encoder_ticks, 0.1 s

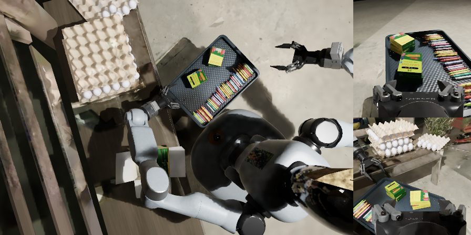R joints -157 55 128 131 72 -31 -45, 279 -391 245, 74 35 -57, 41 -91 -2, 85. L joints 150 70 -71 -62 -85 -30 57, 510 -55 27, -23 -83 -51, -95 31 -8, 86. Camera 404 111 1242, 3 -4 -100, -78 -63 0
263,2670,3504,3542,2868,1699,1536,85,3754,2844,1237,1340,1082,1705,2696,86

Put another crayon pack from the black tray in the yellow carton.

263,2670,3504,3542,2868,1699,1536,86,3878,2923,1172,1568,1007,1679,2873,86
